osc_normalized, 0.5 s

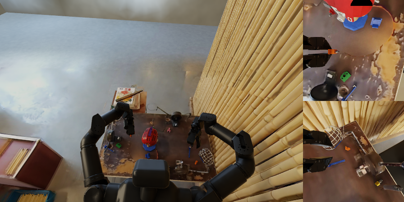R 398 -344 188, -19 -21 -96, 47 84 -28, 29. L 505 183 131, -1 1 -100, -23 97 1, 8. Camera -99 -3 1261, 66 1 -75, 5 -100 2

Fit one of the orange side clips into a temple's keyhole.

[-0.160, -0.140, -0.340, 0.038, 0.091, -0.082, 0.44, -0.033, -0.038, 0.034, -0.008, -0.002, 0.310, 1.00]
